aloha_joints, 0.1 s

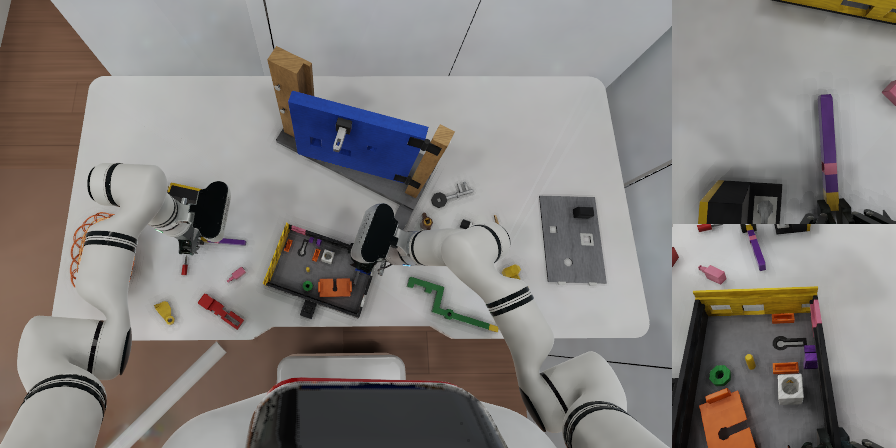R joints 20 125 -102 -78 -143 -69 128, 315 -32 24, 17 47 -87, 94 -34 -1, 8. L joints -35 -111 81 56 158 86 -86, 347 293 14, 0 0 -100, -99 11 0, 9. Camera 147 19 872, 25 -1 -97, -2 -100 1
[-0.619, -1.941, 1.410, 0.971, 2.750, 1.502, -1.505, 0.15, 0.343, 2.180, -1.778, -1.357, -2.499, -1.209, 2.231, 0.13]

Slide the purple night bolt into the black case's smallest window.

[-0.624, -1.938, 1.410, 0.973, 2.748, 1.507, -1.508, 0.00, 0.343, 2.180, -1.778, -1.357, -2.499, -1.209, 2.231, 0.00]
